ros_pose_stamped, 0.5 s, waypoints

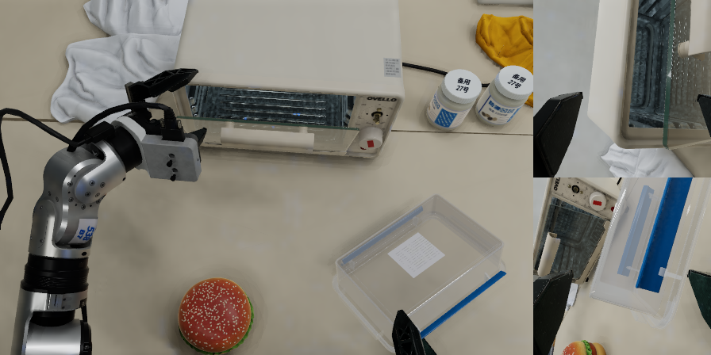R 183 -181 79, 97 8 -22, -16 -47 -87, 81. L 435 85 168, 74 -62 -27, -38 -5 -92, 82. Camera 92 -13 654, 45 1 -89, 3 -100 0
right_pose: {position: {x: 0.1831, y: -0.1810, z: 0.0795}, orientation: {x: -0.681, y: 0.381, z: -0.519, w: 0.349}}
right_gripper: {position: 0.0813}
left_pose: {position: {x: 0.4347, y: 0.0851, z: 0.1683}, orientation: {x: -0.435, y: 0.668, z: -0.578, w: 0.175}}
left_gripper: {position: 0.0818}

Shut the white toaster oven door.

right_pose: {position: {x: 0.1890, y: -0.1850, z: 0.1087}, orientation: {x: -0.691, y: 0.236, z: -0.583, w: 0.355}}
left_pose: {position: {x: 0.4260, y: 0.1070, z: 0.1707}, orientation: {x: -0.492, y: 0.660, z: -0.550, w: 0.140}}
left_gripper: {position: 0.0815}
